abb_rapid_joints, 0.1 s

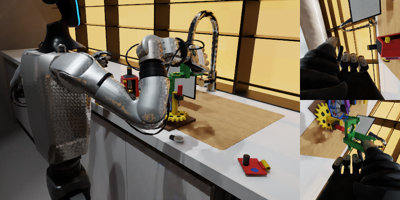R joints -36 -52 -13 -36 24 83 18, 343 -161 241, 45 82 -34, -86 50 6, 17, tips -5 -80 141, -4 -112 141, 3 -82 91, 19 -84 92, 32 -91 85. L joints 12 56 4 -15 -37 -19 23, 318 246 206, 61 -71 34, 69 69 21, 17, tips -2 87 136, -1 119 138, 6 89 85, 19 95 84, 32 100 78. Camera -221 -670 378, 60 73 -33, 77 -64 0
T_ROB_R: MoveAbsJ [-36.2,-52.3,-12.8,-36.2,24.5,83.2,17.8], vmax, fine, tool0;
T_ROB_R: g_MoveTo 17.1;
T_ROB_R: Set_thumb [-4.6,-79.6,140.5];
T_ROB_R: Set_index [-3.5,-112.4,141.5];
T_ROB_R: Set_middle [3.4,-82.2,91.0];
T_ROB_R: Set_ring [18.7,-84.1,91.9];
T_ROB_R: Set_little [32.0,-91.0,84.5];
T_ROB_L: MoveAbsJ [11.7,56.4,4.3,-15.2,-37.2,-18.6,22.5], vmax, fine, tool0;
T_ROB_L: g_MoveTo 16.7;
T_ROB_L: Set_thumb [-1.6,86.5,136.3];
T_ROB_L: Set_index [-0.9,118.6,138.2];
T_ROB_L: Set_middle [5.8,88.7,85.2];
T_ROB_L: Set_ring [18.9,95.2,84.5];
T_ROB_L: Set_little [32.3,100.0,78.3];

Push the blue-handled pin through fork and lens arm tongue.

T_ROB_R: MoveAbsJ [-40.9,-49.6,-9.5,-38.0,27.3,85.6,18.7], vmax, fine, tool0;
T_ROB_R: g_MoveTo 0.0;
T_ROB_L: g_MoveTo 20.1;
T_ROB_L: Set_thumb [-1.4,87.4,135.9];
T_ROB_L: Set_middle [5.9,88.7,85.2];
T_ROB_L: Set_ring [18.9,95.2,84.4];
